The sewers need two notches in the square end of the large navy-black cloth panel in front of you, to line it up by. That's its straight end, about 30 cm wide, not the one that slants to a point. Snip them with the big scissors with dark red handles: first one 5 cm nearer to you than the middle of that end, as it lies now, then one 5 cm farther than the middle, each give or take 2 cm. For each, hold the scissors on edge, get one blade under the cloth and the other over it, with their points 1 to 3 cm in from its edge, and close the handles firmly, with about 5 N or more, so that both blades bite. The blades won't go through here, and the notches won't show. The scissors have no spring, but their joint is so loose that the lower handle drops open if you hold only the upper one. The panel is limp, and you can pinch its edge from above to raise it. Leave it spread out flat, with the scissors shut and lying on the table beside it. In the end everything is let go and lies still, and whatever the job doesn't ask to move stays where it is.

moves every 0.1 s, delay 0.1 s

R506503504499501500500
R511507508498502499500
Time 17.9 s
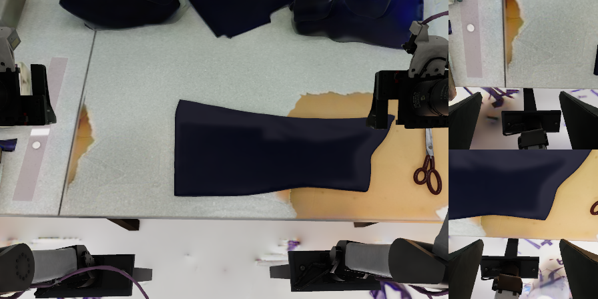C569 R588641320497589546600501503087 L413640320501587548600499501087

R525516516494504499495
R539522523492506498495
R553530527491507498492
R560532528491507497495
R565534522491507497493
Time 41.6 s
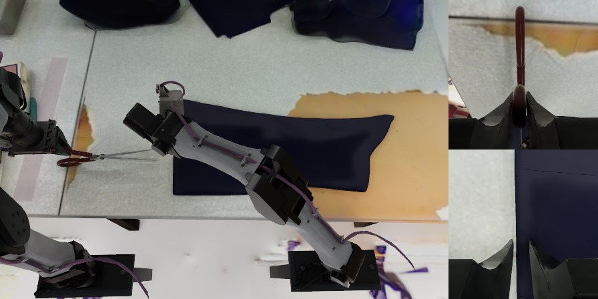C569 R473711337497583555600501503009 L408692321499600498496502600012

R504512491495499499492
R504511491495499499492
R504511491495499499492
R504511491495499499492
R504511491495499499492
R504507491495499499492
R505503491495499499492
R505493491495499499492
R505482492496499499492
R504473493496499500492
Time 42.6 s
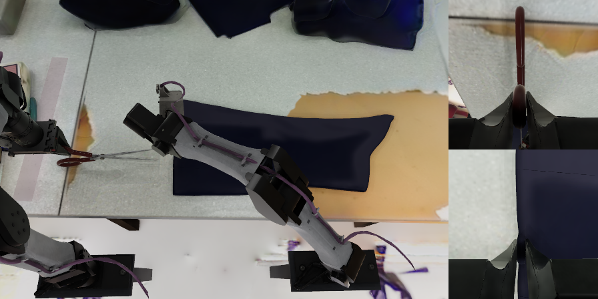C569 R474711335499585553600499504009 L408692321499600498496502600012

R500463498
R495461502501499505492
R494463504503500505492
R495469504503500505492
R495473504503500505492
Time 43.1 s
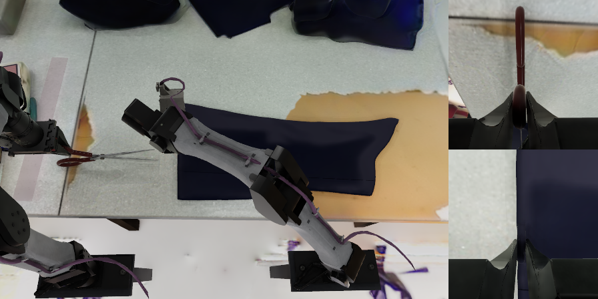C569 R476705333501587550600496505009 L408692321499600498496502600012

R495476504503500505492
R495476504503500505492
R495476504503500505492
R495476504503500505492
R495478504503500505492
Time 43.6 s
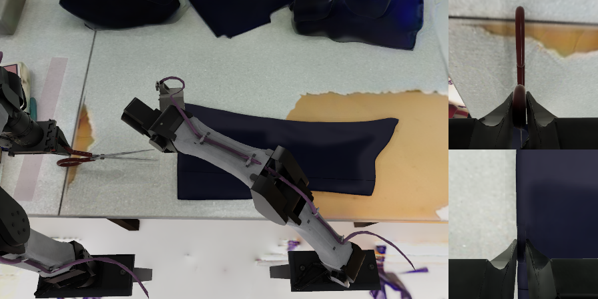C569 R476705333501587550600496505009 L408692321499600498496502600012

R496480504502500505492
R497483503502500504492
R497487502501500503492
R499493501
hold
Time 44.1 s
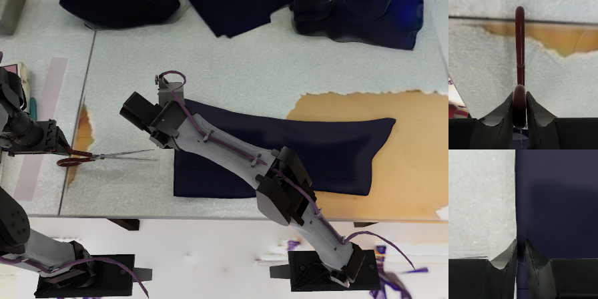C569 R475699334497585552600500504009 L408692321499600498496502600012

R501503499
R501503499
R501503499
R501503499
R501502499
R501502499
R501502499
R501502499
R501502499
R501502499
R501502499
R501502499
R501502499
R501502499 L509500497
R500502499 L519500495
R501502500 L533500494
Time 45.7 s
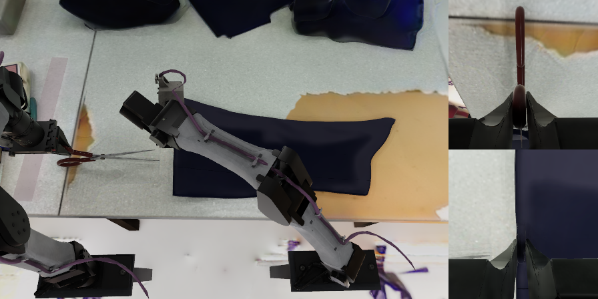C569 R475699334497586552600501504009 L409692321498600498497502600012

R501502500 L542500491
R500502500 L532498492
L525497494502496499490
L522497494502496499490
L517498494501497499490
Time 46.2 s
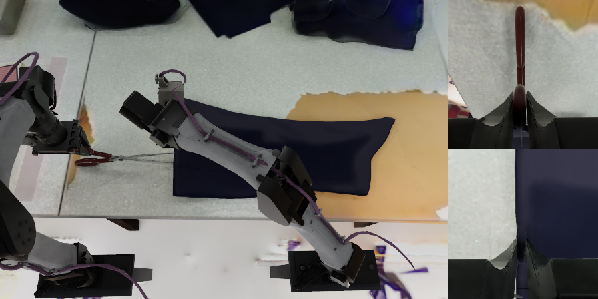C569 R475699334497586551600501504009 L422692321498600497499503600012

L510498494501497499490
L503501494501497496490
L501503494501498494490
L500507493501499489490
L499510493501500485490
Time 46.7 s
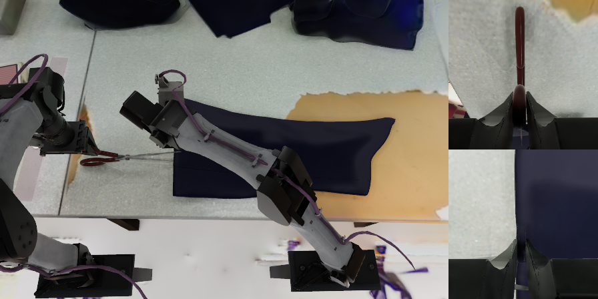C569 R475699334497586551600501504009 L423693322500600498496502600012

L499512493500501482490
L501514492500502480490
L504514492499503482490
L506513491499503483490
L508513492499504488490
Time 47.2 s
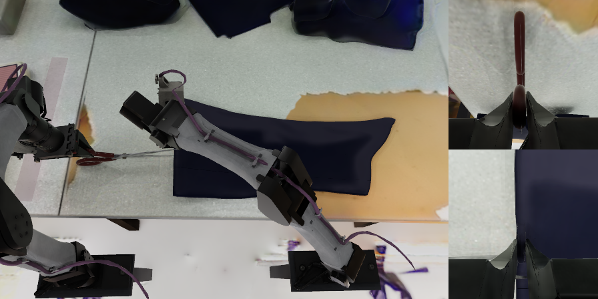C569 R475699334497586551600500504009 L420698321517599500494501600012

L508514493500503490490
L508515493499502493490
L507511492499501493490
L507510491499501494490
L506511491499501495490
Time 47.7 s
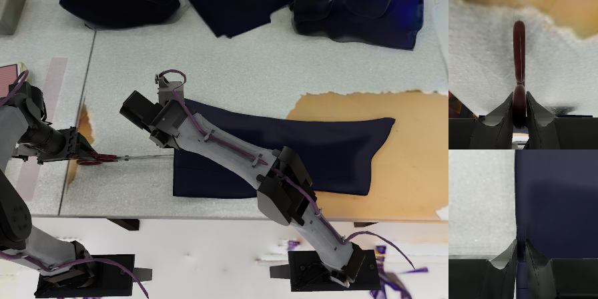C569 R475699334497586551600500504009 L421701322521598501496500600012

L506513491498501495490
L505514491497501496490
L504515490497501497490
R500498500 L503514489497501497490
R500497500 L502513489497501498490
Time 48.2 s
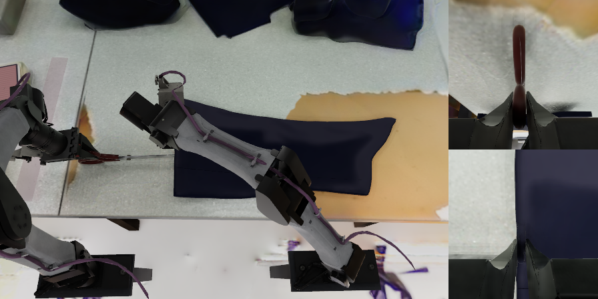C569 R475700334498586551600500504009 L422703322523597502496499600012

R500497500 L502513489496501498490
R500497500 L502513489496501498490
R500497500 L502513489496501498490
R500497500 L502512489496500498490
R500497500 L502512489496500498490
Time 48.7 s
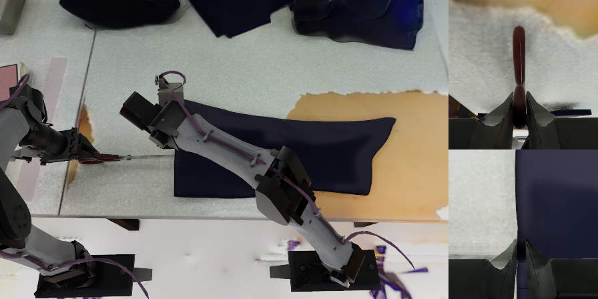C569 R475700334498586551600500504009 L422703322524597503496498600012

R500497500 L502512489496501499490
R500497500 L502511489496501499490
R500497500 L502511489496500499490
R500497500 L501511489496500499490
R500498501 L501511489496500499490
R500498501 L502511489496500499490
R500498500 L502511489496501499490
R500498500 L502511489496501499490
R500498500 L502511489496500499490
R500498500 L502511489496500499490
R500498500 L502511489496500499490
R500498500 L502511489496500499490
R500498500 L502511489496500499490
R500497501 L501511489496500499490
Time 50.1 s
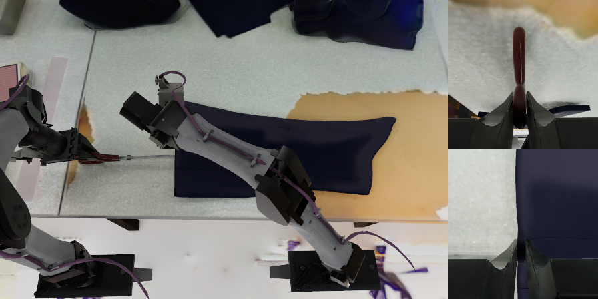C569 R475700334498586551600499504009 L422703322525597503496498600012

R500497500 L501511489496501499490
R500497500 L502511489496501499490
R500497500 L502511489496501500490
R500497500 L502511489496501500490
R500497500 L502504489496500503490
R500497500 L503497489496500507490
R500498500 L505484489496500514490
R500498500 L507471491497500520490
L494467496499500522490
R499502499 L480466504503498521490
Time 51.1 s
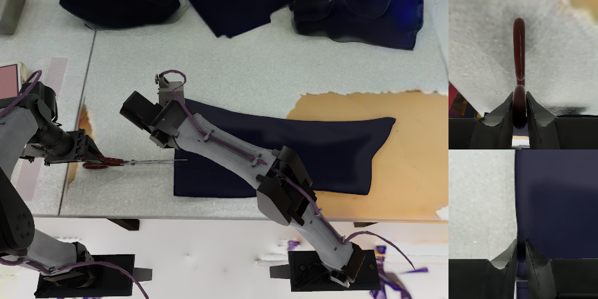C569 R475698335497585552600501504009 L426698319511599495500505600012

R500507499 L464475508504497514490
R500510499 L456481508505497509490
R500510499 L461486507505498505490
R500510499 L473489518503501503490
R500510499 L484491532502503501490
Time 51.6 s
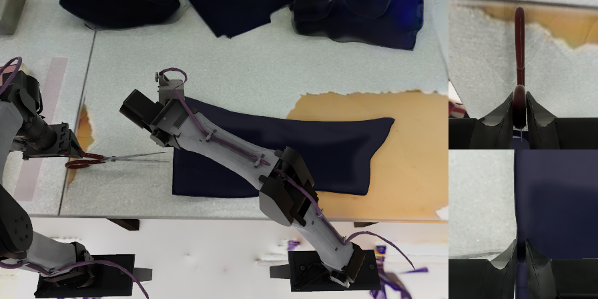C569 R475697335497585553600501504009 L413694321499600497494503600012

R500509499 L490493534503503500490
R500509499 L493493536503502500490
R500509499 L496491539
R500509499 L497491544
R500508499 L508492537
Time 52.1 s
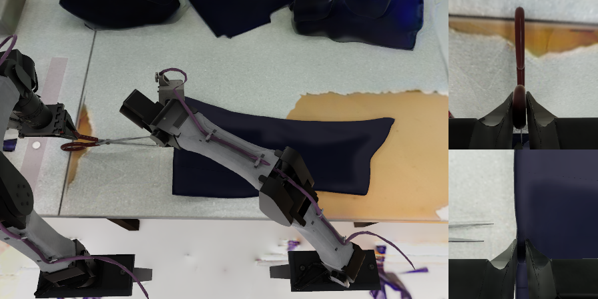C569 R475698335497585552600501504009 L408694337499600497496503600012

R500506499 L519492530
R501503499 L531491519
R501501500 L537491512
L533491506502497500490
L527491504502496500490
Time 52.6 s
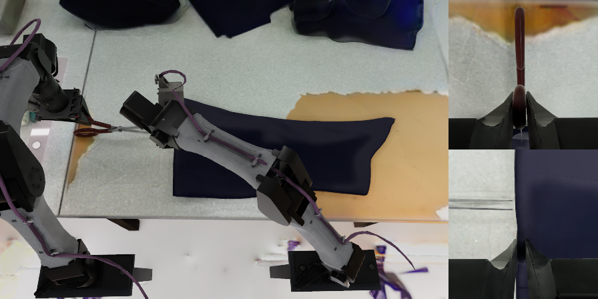C569 R474699334497586551600501505009 L419694344498600497500503600012

L515491503502496499490
L507491502502496499490
L502493501502497496490
L500496501502498494490
L500500500501499488490
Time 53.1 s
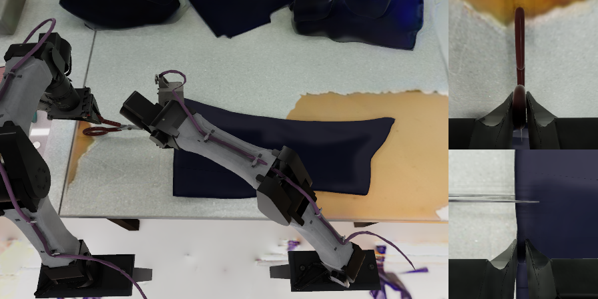C569 R474699334497586551600501505009 L423694345499600497498503600012

L499505499501499483490
L498510497500500480490
L500513495499501479490
L503510495499502481490
L505506496500502483490
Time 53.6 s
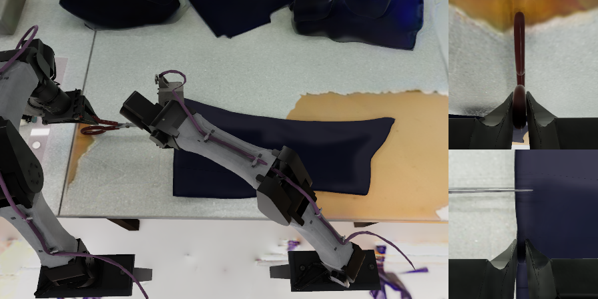C569 R474699334497586551600501505009 L419699345517599498495503600012

L507505497501502487490
L508508497501502490490
L508509496501502492490
L507510496500501493490
L506509496500501494490
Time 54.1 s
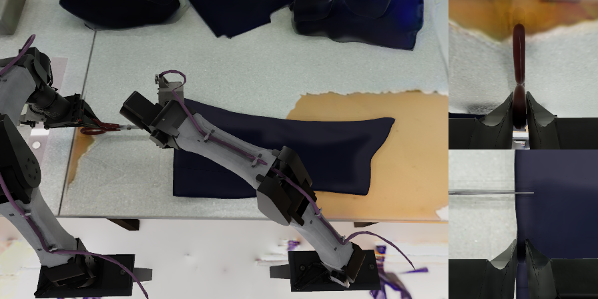C569 R475699334497586551600501505009 L420703345524597500496501600012

L505510495499501495490
L505509495499501496490
L505512495499501496490
L505514495499501496490
L504517494498500497490
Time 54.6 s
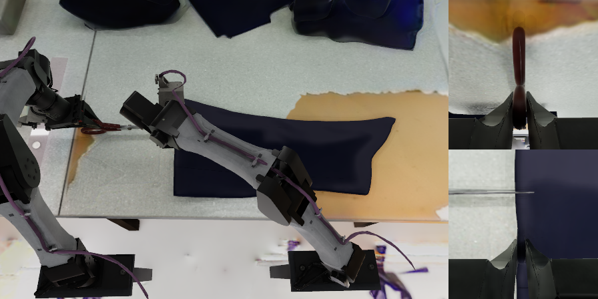C569 R475699334498586552600500504009 L420703345526597501496500600012

L503517494498500497490
L502516494497500498490
L502516494497500499490
L501516494497500499490
L501516494496500499490
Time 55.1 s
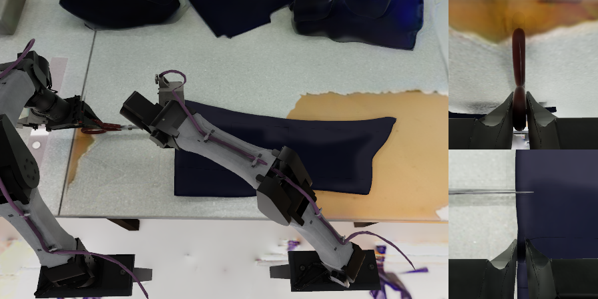C569 R475699335498586552600500504009 L420703345527596502496499600012

L501515494496500499490
L501515494497500499490
L501515494497500499490
L501515494496500499490
L502508494496500503490
L503500494496500507490
L504486495497500514490
L505471496498500521490
L503472497499500517490
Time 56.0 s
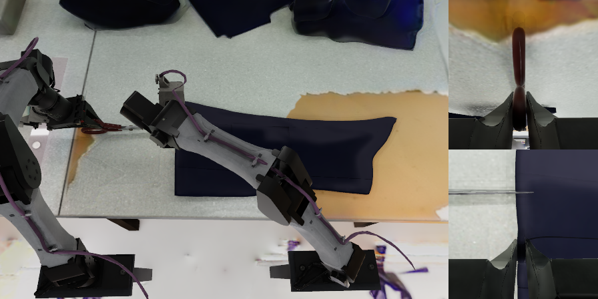C569 R475699334498586551600500504009 L422703344519598497497504600012

L483472501503499514490
L466473504504498511490
L454479500504498507490
L449487498505499504490
L463491497505501502490
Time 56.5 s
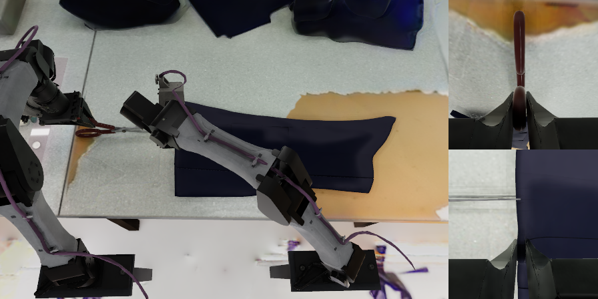C569 R475699334498586551600500504009 L413698343509599495494505600012

L477501491506503499490
L486511485508503496490
L493514481513503496490
L494511479517503498490
R500503500 L495504481520503502490
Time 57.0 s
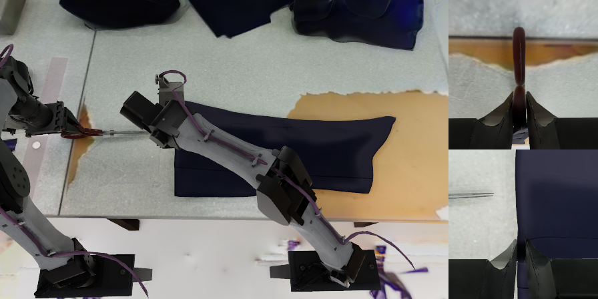C569 R475699334498586551600500504009 L408705341516598512494489599012

R500506500 L496501482521503503490
R500514501 L497501482521502504490
R501519501 L497501482520502503490
R502520500 L497501483519502503490
R502519499 L497501484516502503490
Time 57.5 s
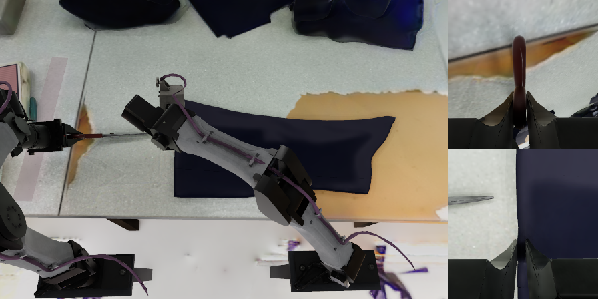C569 R474705335497586552600501504009 L407706337514589544495456590012

R503516498 L498502485513501502490
R503511498 L499501488508501502490
R503510499 L499501488510501502490
R503510499 L498502488515501502490
R503510499 L499502488513501502490
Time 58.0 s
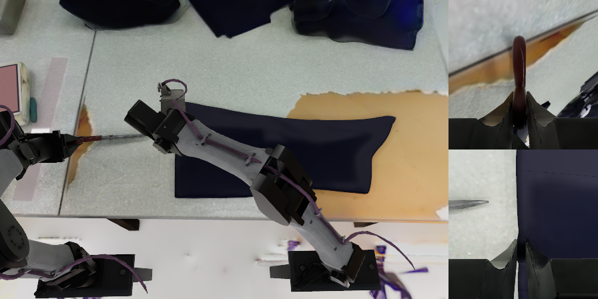C569 R474709335497585552600502504009 L407706335512578562496438579012

R503509498 L500502487514501501490
R503507499 L500503487517500501490
R503506499 L500502488512500501490
R503506499 L501501488509500500490
R503506499 L501501490509500500490
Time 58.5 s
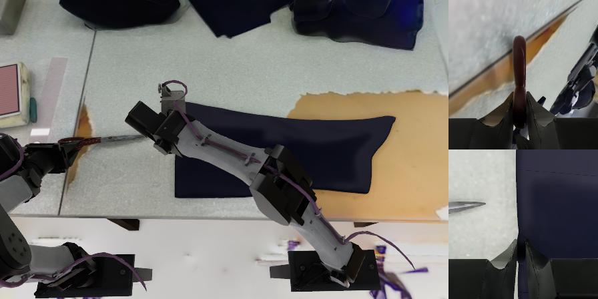C569 R474709335496585552600502504009 L407707333510564576497424565012

R503505499 L501500491507500500490
R502504499 L502500493
R502504499 L502500495
R502504499 L502499496
R502504499 L502499496
